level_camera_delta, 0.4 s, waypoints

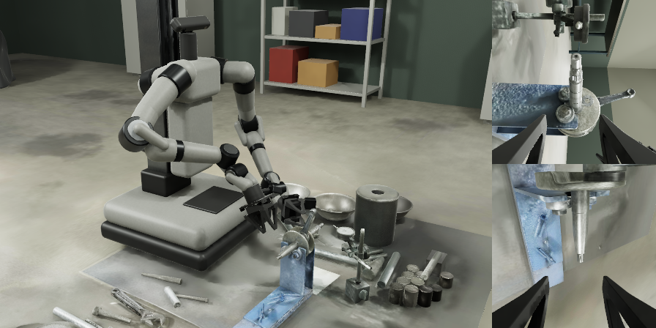R 68 681 1309, 41 85 -33, 67 -53 -53, 45. L 193 754 1519, 41 4 -91, 3 -100 -3, 45. Base. Camera 947, 0 34 94, 100 0 0

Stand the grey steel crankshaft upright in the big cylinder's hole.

R500500500500500500499 L500500500500500500499 B516495501
